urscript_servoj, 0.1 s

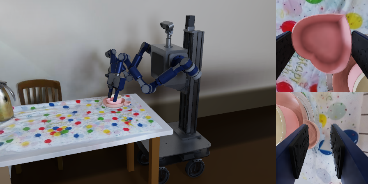R joints -61 89 98 -117 41 127 27, 487 -166 113, 24 54 -81, 1 -83 -55, 24. L joints -136 -115 132 -85 0 127 -64, 553 135 120, 28 9 -96, 30 -95 0, 65. Torso joints 385. Base. Camera 977 1883 825, -31 -89 -34, -94 33 0
servoj([-1.0569, 1.5464, 1.7038, -2.0453, 0.7171, 2.2142, 0.4740]) # right
rq_move(183) # right
servoj([-2.3693, -2.0118, 2.3085, -1.4866, 0.0047, 2.2155, -1.1220]) # left
rq_move(63) # left
set_torso([0.385])
set_base([0.000, 0.000, 0.0000])

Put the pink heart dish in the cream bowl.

servoj([-2.3670, -2.0982, 2.3656, -1.4352, 0.0089, 2.2145, -1.1532]) # left
rq_move(106) # left
set_base([0.000, 0.000, -0.0003])
